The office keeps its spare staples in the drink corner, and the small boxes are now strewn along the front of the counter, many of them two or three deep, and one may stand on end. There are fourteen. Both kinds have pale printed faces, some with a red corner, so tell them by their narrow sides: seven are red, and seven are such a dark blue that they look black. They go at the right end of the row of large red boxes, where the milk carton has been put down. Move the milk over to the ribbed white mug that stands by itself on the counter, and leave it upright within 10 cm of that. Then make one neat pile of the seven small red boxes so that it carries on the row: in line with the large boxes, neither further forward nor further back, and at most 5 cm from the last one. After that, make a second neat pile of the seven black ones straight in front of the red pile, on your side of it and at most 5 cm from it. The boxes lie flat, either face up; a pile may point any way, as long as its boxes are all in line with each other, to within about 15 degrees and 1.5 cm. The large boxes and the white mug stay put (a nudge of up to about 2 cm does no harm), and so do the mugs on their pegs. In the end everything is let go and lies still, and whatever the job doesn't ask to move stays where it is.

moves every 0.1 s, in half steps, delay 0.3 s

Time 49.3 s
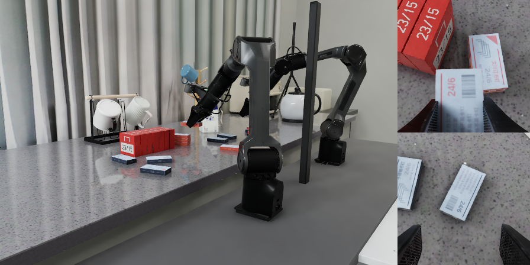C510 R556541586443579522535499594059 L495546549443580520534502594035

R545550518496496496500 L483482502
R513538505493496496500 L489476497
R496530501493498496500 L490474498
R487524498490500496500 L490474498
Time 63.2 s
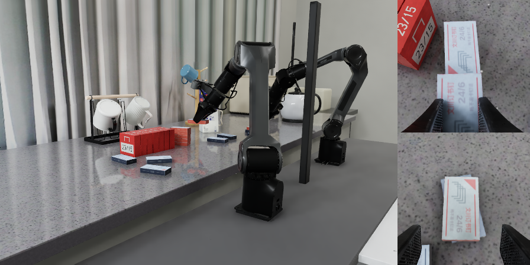C510 R569549610471576558589499546060 L494543551442580516533505594029

L501466516513502499500
L501462516513502499500
L502462514513502499500
L501464513511504500500
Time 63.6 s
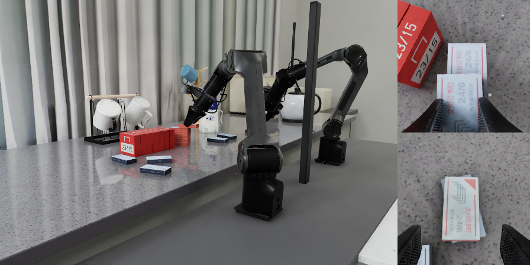C510 R569549610471576558589499546060 L491546552443581512530507595029

L501470510510504502500
L501474504508502500500
L501480504507502502500
L500488506
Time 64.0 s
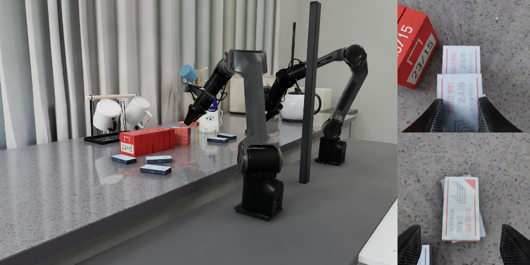C510 R569549610471576558589499546060 L491544553443581514530505595029

L500494506
L498498504
hold
hold
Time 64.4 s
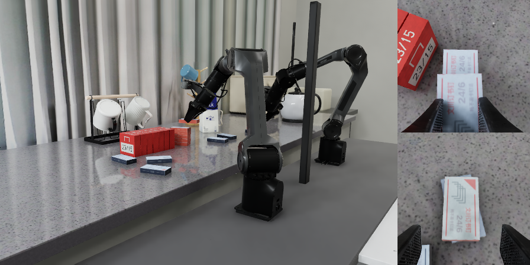C510 R569549610471576558589499546060 L492542553443580516531502595029

hold
hold
R494510511 L489502503
R490522521 L477504505
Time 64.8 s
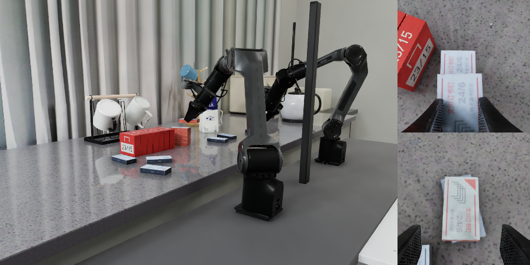C510 R569549610471576558589499546060 L492542553443580517531502595029

R481546538 L459514509
R472562552 L446528513
R472556546 L459538512
R477540533 L477540508
R487520518 L493530504
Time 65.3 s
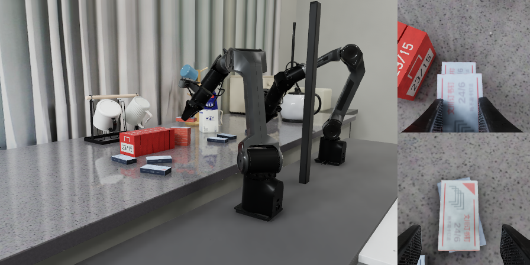C510 R567557615471576558589498546060 L485542554442580518531501595029

R496510510 L499522501
R500504506 L500518500
R501502504 L499518499
R501502504500502500465 L499516499496500498523
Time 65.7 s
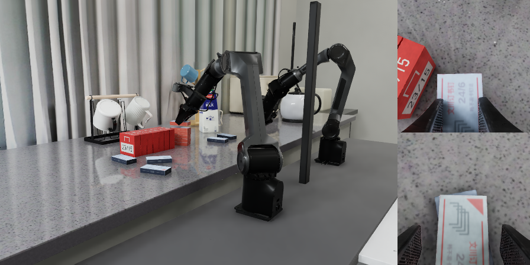C510 R564560618470576558588499547060 L483544555442580518531501595029

R501502504500502500465 L499516499496500498523
R500502503500500500480 L500514500496500498512
R500502503500500500491 L501510499
R501502501500500500491 L501506499
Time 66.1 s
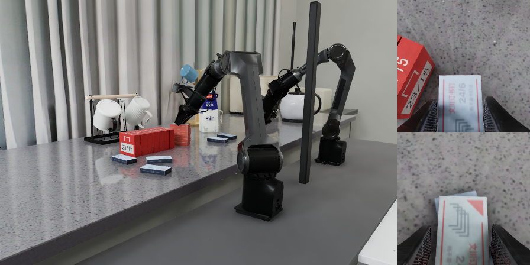C510 R564560618470576558589499547035 L483545555443580518531501595051

R501500501500500500491
R499482499500498500490 L506480497503502506500
R497462497500496500490 L513460496504502513500
R467438468500486500490 L499444476501506516500
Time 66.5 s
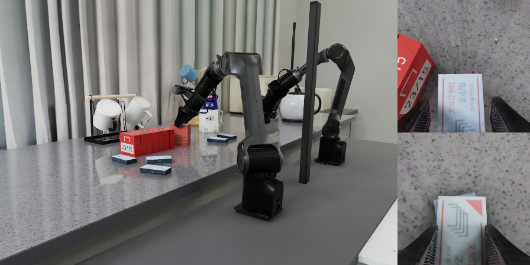C510 R564560619470575558589499547035 L483546555443580517531502595052

R436416442501478501490 L485432459500510514500
R403414410500468503490 L450452415490516501509
R385422394500464503490 L421474385482524490509
R378434384500462503490 L410496362484528480500
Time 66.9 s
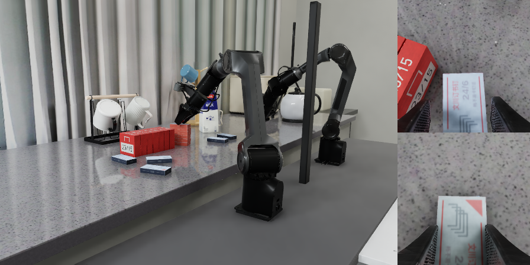C510 R559553613467576556584497554034 L483540551439577519535505593054

R376446381499462501490 L416508356488530476500
R373454378499462501490 L430512357499534479500
R373454378498462504490 L437512361509536483500
R374454377498462504490 L443516364519534493500
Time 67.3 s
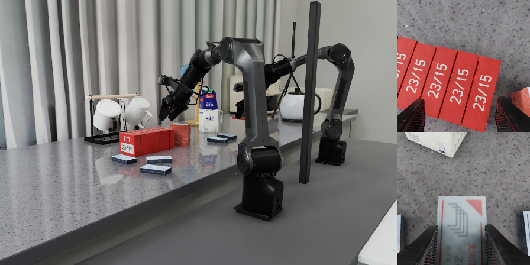C510 R541544598458576549573497568034 L469539530449584517546510588060

R373450375498460504490 L444522368525530501500
R374450374500460506490 L449538388525520509500
R373448372498460507490 L453550407525514515500
R383450380498462507490 L463546444521504513500
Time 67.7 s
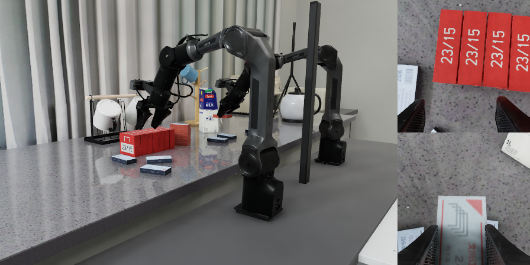C510 R520541578450578539558496582034 L458543501460587527561504579060

R391450386497462508490 L471536470517500509500
R422452412498470510490 L479514498515494505500
R445454434497476511490 L484502510514492503500
R471448458495486513490 L487500515514492500500
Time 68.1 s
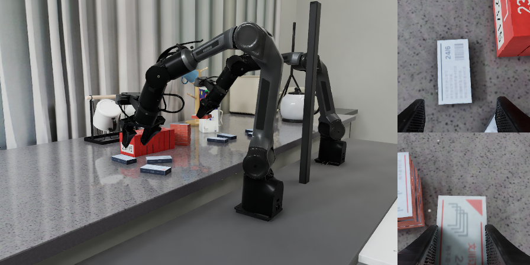C510 R499540560446579528540495591034 L454552486458584536569503573060

R486442474495492515490 L490500515513492499500
R493438481495494515490 L490498515513492499500
R495436483495494518490 L490498515514490498500
R495436483495494518490 L493500513511492497500
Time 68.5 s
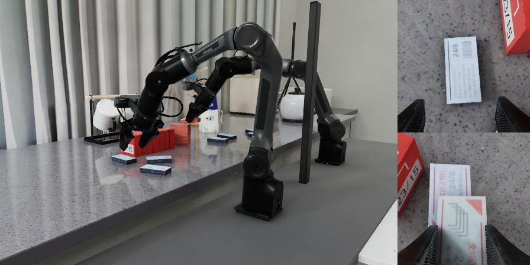C510 R493543554446581524533494594034 L453552485457582537569503572060

R495436483495494518490 L494502508509494497500
R496444484495494515490 L497504506
R495458489497496511490 L500504503
R496476493498498507490
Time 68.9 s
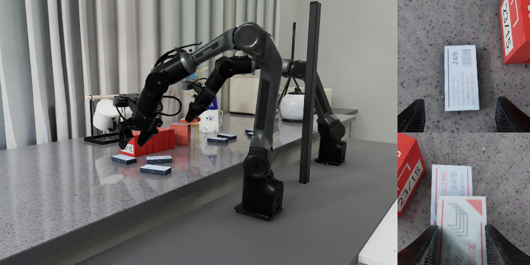C510 R493540553444579524533495594034 L452551487456581539566500575060

R497490497
R499496499
hold
hold
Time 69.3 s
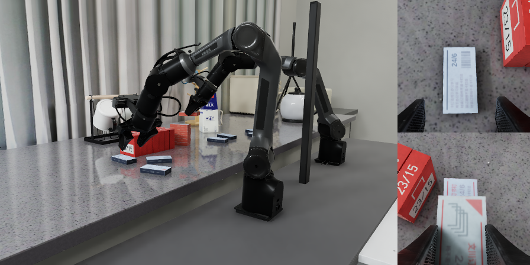C510 R492535551440577522531498595034 L452552487456580540566499575060

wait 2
R493504504 L493512507
R486508505 L487526515
R467518512 L474548528
R451532519 L465562539
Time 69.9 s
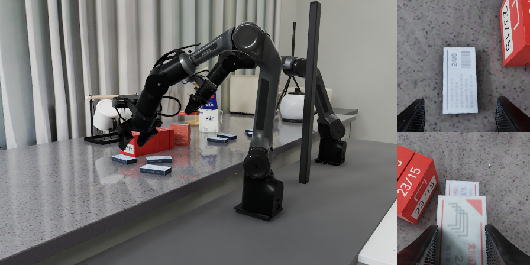C510 R492535551439577521531498595034 L451552487456581540566499575060

R454546521 L469554535
R464554520 L475534526
R480544514 L484506518
R487528510 L490496512
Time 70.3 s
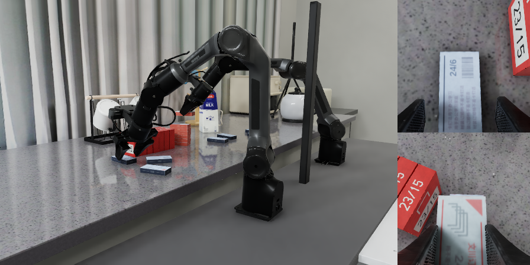C510 R486538552439576521531498595034 L447563491457582539565498576060

R493516507 L500496508
R497512508 L501496507
R498510510 L501496507
R500510511 L501494507
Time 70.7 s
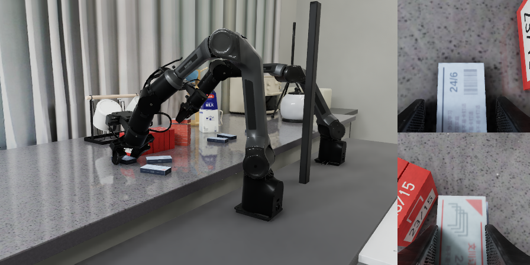C510 R484543553439576521530498595034 L445565492456581539565499576060

R500510511500504497518 L503496506500504500465
R500510511500502497518 L503496506500502500465
R500508508500502497511 L503496503500502500480
R500504506 L503496503500502500492
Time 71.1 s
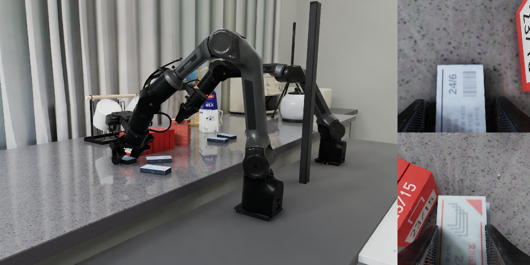C510 R484543553439576521531498595040 L445565493456580540565499576046

L501496499500502500492
L500496500500500500491
R509480497501502501500 L497474506500502500490
R514460495 L494450514503504500490
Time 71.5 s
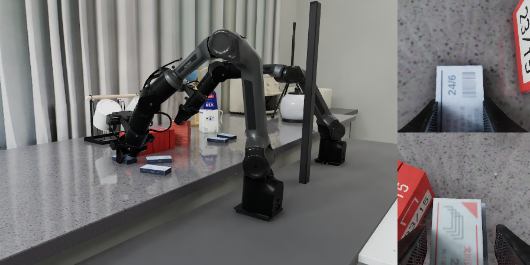C510 R483544554440577521531498595051 L445565493456581540566499575035

R535446505500506503500 L497398520
R555434514500510506500 L501356524504502499490
R585450537500514506509 L519340520499494496490
R606478559501520501509 L538348517493488493490
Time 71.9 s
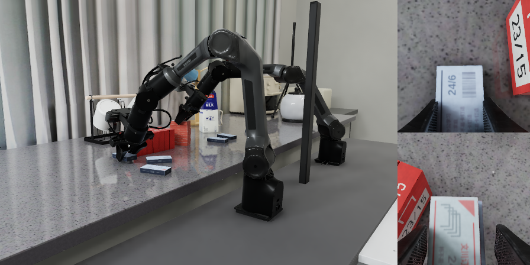C510 R485542555441577522533498594051 L445559496459581541568497573035

R621506578500522500500 L561406533489482488490
R626520592500524500500 L575456550488480487490
R628530599499526499500 L596498575486474488490
R626538598500526497500 L611516590485472493490
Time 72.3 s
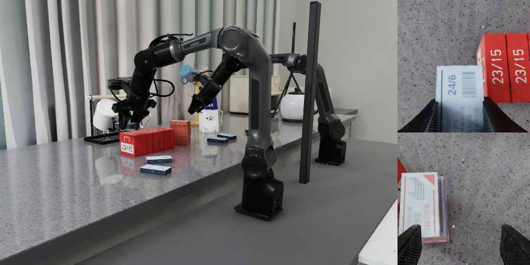C510 R502535563442577528542499591060 L450536501461584537565497576035

R626546598500524497500 L621514595489468503490
R628552597500524494500 L624512592491464511490
R628556597499524493500 L622506585499464523490
R628560597500524492500 L620502579505464531490
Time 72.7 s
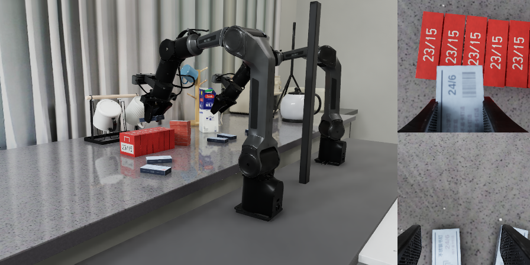C510 R528539581447577536557501582060 L473536519463590524553500585035

R628562597499524490500 L600528570511468531490
R629566595499522490500 L582556563513474529490
R618564586497520489500 L551596542507480521490
R610564575495518489500 L529618530502488514490
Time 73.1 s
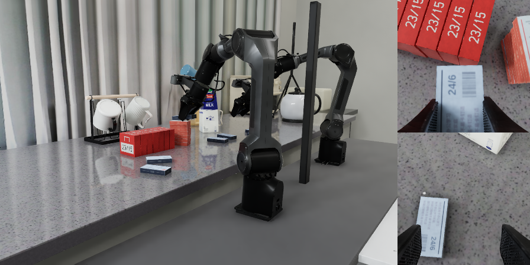C510 R547543596453577542568502573060 L494538532451585520540501592035

R579556551495512489500 L510598516500494511490
R554550534493508490500 L498570504497498511490
R527540513495502491500 L489530500495500513490
R508534503493500493500 L482508495495502513490
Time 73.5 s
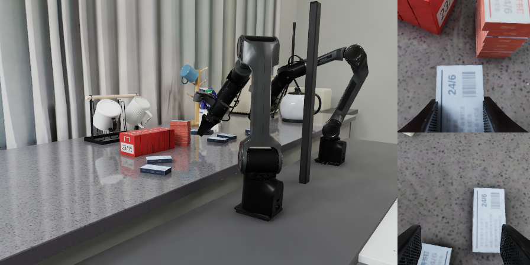C510 R568549611460578548577500564060 L505558539447583518530498595035

R499532496493500493500 L478498491494502514490
R497532494493500493500 L478494491494504514490
R497532494492500494500 L478494488494504514490
R497532494493498493500 L478496488493504513490
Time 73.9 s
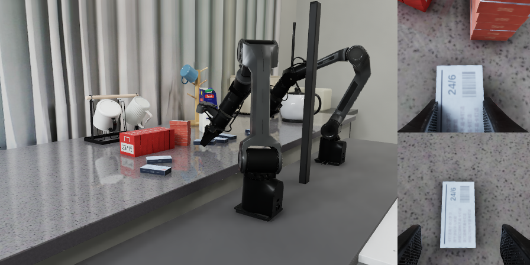C510 R570549613461578549577499563060 L506561540447583519529497596035

R497530494494498494500 L480494491494502511490
R499524496494500494500 L486494494497500508490
R500514497 L490498493
R500506497 L494500494
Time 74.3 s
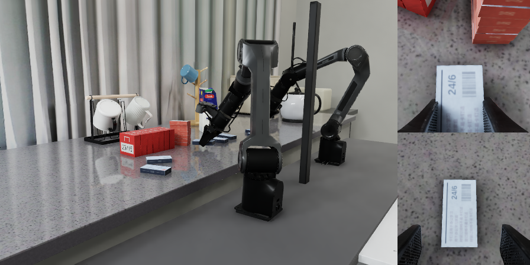C510 R570551613462579548577499564060 L505561540444581519531499595035

L497500494
hold
hold
hold
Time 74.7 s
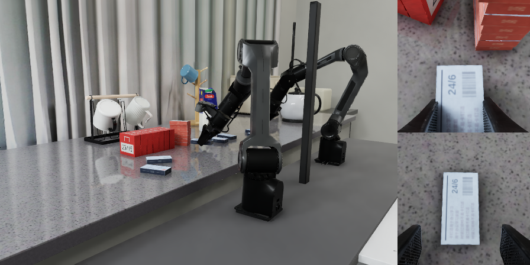C510 R570553612463580547577499563060 L504560539442580518531501595035

hold
R494512508 L500508500
R488524517 L500518500
R477544531501498501500 L501524501
R468556542 L503526506
R472550538 L504518507
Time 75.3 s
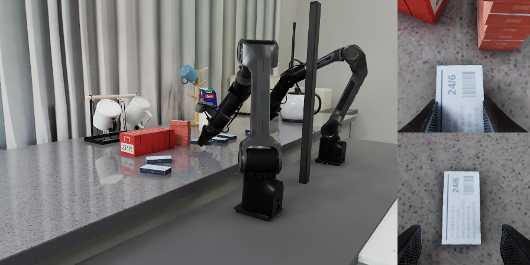C510 R569555613464581546577499563060 L503561538442580517530502595035

R479536531 L504510507
R491514520 L504506507
R500502511 L504504504
R503496506 L504504504
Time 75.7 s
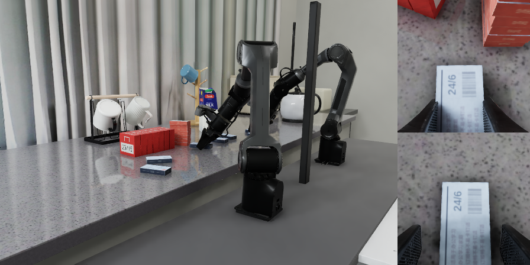C510 R564565618463581545577500564060 L503564538442580517529502596035

R504496504 L503502503
R504496504503500500465 L501502501499500499519
R504496504503500500465 L500500500499498499519
R504498504503500500480 L500500500500500500511
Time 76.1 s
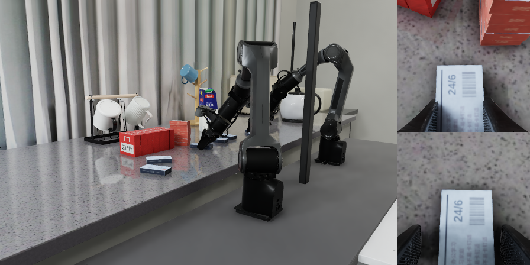C510 R563565619462581546577500564060 L504564539442580517530501595035

R503498503500500500491
R503498503500500500491
R503498500500500500491
R501478499 L506478500
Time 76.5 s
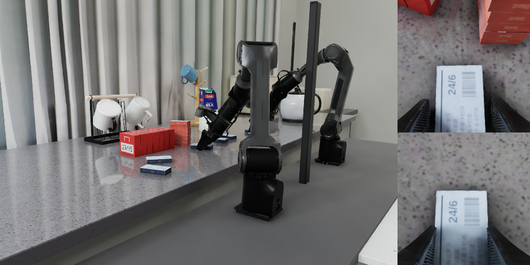C510 R564565619462580546577499564035 L504564539442580517530501595052

R500458497500498500490 L511456500
R477434464500490500490 L495436472496504496500
R452416432501484501490 L479422443492508488500
R426428391500476503490 L452428400491516479508
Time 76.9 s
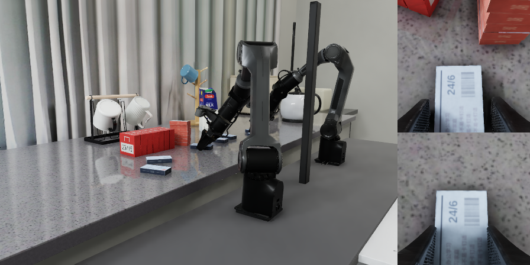C510 R564564619463581546576498565035 L504563539442580517530502595052

R414444369500474503490 L430442362489522471508
R409464358498474504490 L430454343498530474500
R407474356500474503490 L440460344510538479500
R406486358501472501490 L453460357524540499500
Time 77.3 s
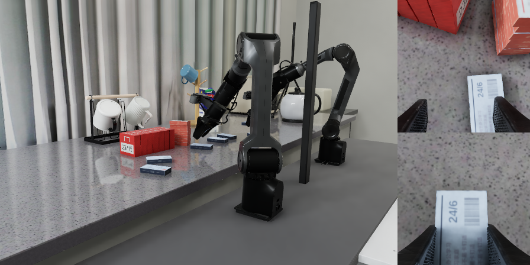C510 R555553604458581541568498573035 L497550525451586516537504593059

R407492359503474500490 L459458370534538515500
R409496358504474499490 L463458389535530533500
R409498358504474499490 L464458404531522547500
R410500359504474502490 L468464437524512546500
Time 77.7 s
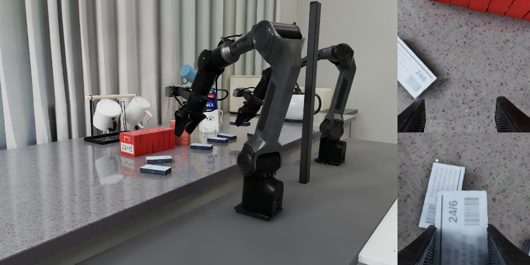C510 R537551576450581531553500585035 L488543491460586531555496583060

R410500359504474502490 L468468464520504539500
R417496369504476502490 L472476494518498524500
R422492378504476502490 L473480509517494515500
R444488409504482502490 L474482516517492506500
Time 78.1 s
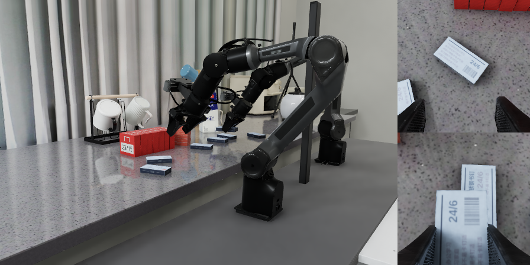C510 R524554554447581524541500591035 L486539478449575541564502577060

R465486437504488502490 L474484516517492503500
R484480468503494503490 L476484518515492505500
R495476489 L476484518515492505500
R500472497 L478486515514492503500
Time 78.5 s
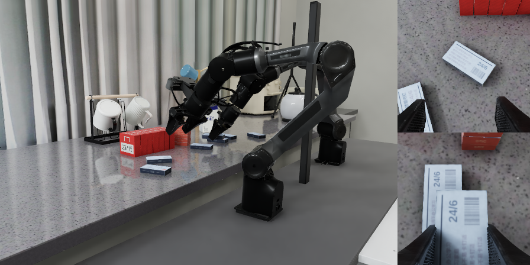C510 R513556537445582519531498595035 L486539477446573542565504576060

R500470497 L484490512511494503500
R499470499 L488496508506496500500
R500470497 L493500504
R501474499
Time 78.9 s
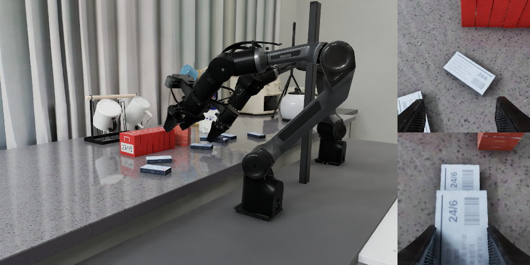C510 R512557536446582519530498595035 L484536479443569545563501578060

R501480499
R499484501
R499490501
R499494501
